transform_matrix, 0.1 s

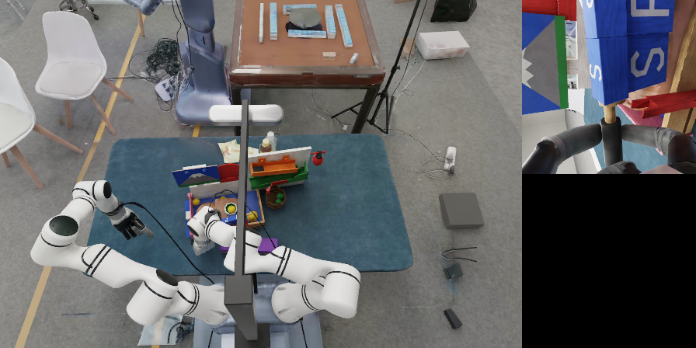R 317 196 135, 90 20 -40, -38 -12 -92, 15, tips 3 100 116, -12 115 149, -15 79 83, -30 81 74, -49 81 77. L 259 371 216, -27 -82 -50, 35 40 -85, 51, tips 7 86 130, 26 131 147, 27 71 84, 38 80 72, 51 86 60. Camera -151 -24 1290, 52 -2 -85, -4 -100 0
right matrix: 0.234 -0.380 0.895 0.317 -0.972 -0.118 0.204 0.196 0.028 -0.918 -0.397 0.135; gripper: 0.015; thumb: 0.003 0.100 0.116; index: -0.012 0.115 0.149; middle: -0.015 0.079 0.083; ring: -0.030 0.081 0.074; little: -0.049 0.081 0.077
left matrix: -0.898 0.346 -0.273 0.259 0.403 0.398 -0.824 0.371 -0.176 -0.850 -0.497 0.216; gripper: 0.051; thumb: 0.007 0.086 0.130; index: 0.026 0.131 0.147; middle: 0.027 0.071 0.084; ring: 0.038 0.080 0.072; little: 0.051 0.086 0.060

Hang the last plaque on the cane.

right matrix: 0.243 -0.369 0.897 0.318 -0.969 -0.125 0.211 0.197 0.034 -0.921 -0.388 0.133; gripper: 0.000; thumb: 0.003 0.099 0.116
left matrix: -0.898 0.346 -0.272 0.259 0.403 0.398 -0.824 0.371 -0.176 -0.850 -0.497 0.217; gripper: 0.058; index: 0.026 0.130 0.147
